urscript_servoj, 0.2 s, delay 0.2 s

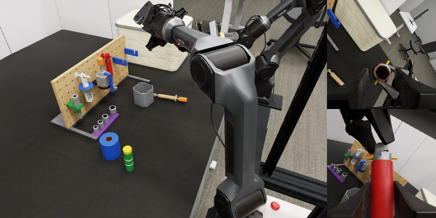R joints 21 65 -14 -6 -44 -29, 303 -183 261, 91 41 -3, 36 -77 53, 38. L joints -37 108 -98 -54 45 17, 330 -125 315, 16 -87 -48, -56 -47 68, 44. Camera 50 620 639, 29 -71 -64, -93 -38 1
servoj([0.3742, 1.1354, -0.2389, -0.1114, -0.7755, -0.5046]) # right
rq_move(159) # right
servoj([-0.6495, 1.8861, -1.7190, -0.9461, 0.7803, 0.2910]) # left
rq_move(143) # left

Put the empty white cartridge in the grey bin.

rq_move(255) # right
servoj([-0.6603, 1.8985, -1.7287, -0.9488, 0.7537, 0.2953]) # left
rq_move(176) # left
